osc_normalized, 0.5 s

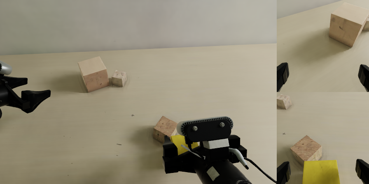R 223 -133 92, 82 11 -56, 13 -99 0, 99. L 400 296 90, 75 -45 -49, -52 -86 0, 99. Camera 12 -21 482, 68 1 -73, -1 -100 -2

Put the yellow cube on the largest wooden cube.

[-0.001, 0.002, -0.183, -0.005, 0.013, 0.003, -0.99, 0.000, 0.000, 0.000, 0.000, 0.000, 0.000, -1.00]
